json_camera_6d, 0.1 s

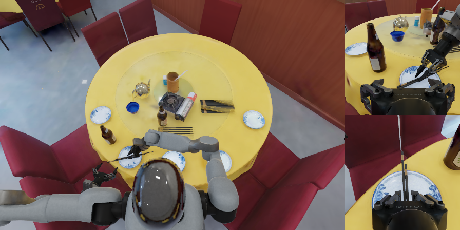R -306 290 1370, -63 51 59, -18 -83 52, 23. L -388 310 1224, 22 -46 86, 97 20 -14, 102. Camera 1352, -1 -52 -86
{"right": {"position": [-0.306, 0.290, 1.370], "rotation": [-0.756, -0.220, -0.616, -0.182, -0.834, 0.521], "gripper": 0.023}, "left": {"position": [-0.388, 0.310, 1.224], "rotation": [0.110, -0.864, -0.492, 0.969, 0.202, -0.139], "gripper": 0.102}}

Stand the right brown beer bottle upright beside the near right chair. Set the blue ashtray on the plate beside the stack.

{"right": {"position": [-0.306, 0.285, 1.362], "rotation": [-0.756, -0.219, -0.617, -0.183, -0.834, 0.521], "gripper": 0.024}, "left": {"position": [-0.388, 0.310, 1.225], "rotation": [0.109, -0.864, -0.492, 0.969, 0.202, -0.141], "gripper": 0.101}}
